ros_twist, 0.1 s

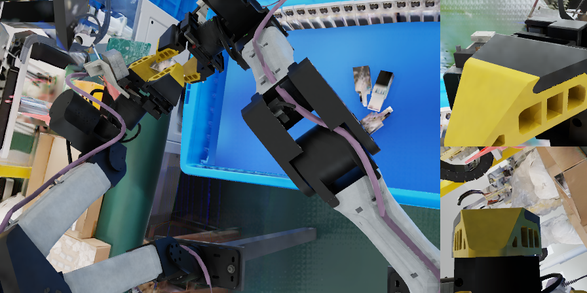R 369 239 302, -39 92 -6, -42 -23 -88, 43. L 364 233 320, 80 -53 -26, -42 -82 39, 81. Camera 147 -192 882, 11 48 -87, 6 -88 -47

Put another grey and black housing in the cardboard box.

right_twist: {linear: {x: 0.029, y: -0.068, z: -0.001}, angular: {x: 0.05, y: -0.17, z: -0.03}}
right_gripper: {position: 0.043}
left_twist: {linear: {x: -0.023, y: 0.010, z: 0.008}, angular: {x: 0.13, y: -0.15, z: -0.17}}
left_gripper: {position: 0.066}
